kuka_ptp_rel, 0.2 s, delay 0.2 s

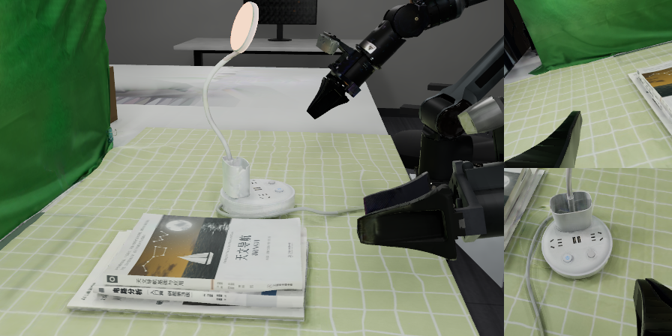R joints 12 49 -25 4 25 -5, 243 -245 158, 67 16 -73, 25 -97 2, 0. L joints -4 1 -2 0 16 15, 181 291 178, 98 -5 -21, -10 -97 -23, 100. Camera 231 740 368, 12 -94 -31, -99 -13 0

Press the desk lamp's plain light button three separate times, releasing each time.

R: PTP_REL {A1 1.24, A2 9.12, A3 -4.90, A4 0.10, A5 0.52, A6 0.18}
